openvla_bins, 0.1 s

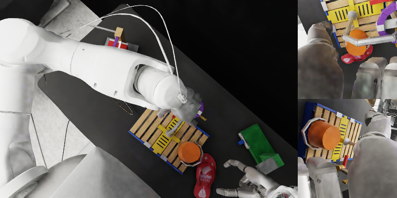R 247 269 716, -70 35 63, -46 46 -76, 94, tips -57 -47 198, -57 -158 195, -19 -80 96, 0 -82 92, 20 -87 81. L 84 49 704, -16 11 98, 98 17 14, 80, tips -54 57 200, -55 150 199, -17 78 100, 1 80 93, 21 83 84. Camera 998, 0 -21 -98

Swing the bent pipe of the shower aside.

128 128 128 128 128 128 255 128 128 128 128 128 128 128 128 128 128 128 128 128 128 128 127 128 132 128 128 128 220 128 128 128 128 128 128 128 128 128 128 128 128 128 128 128
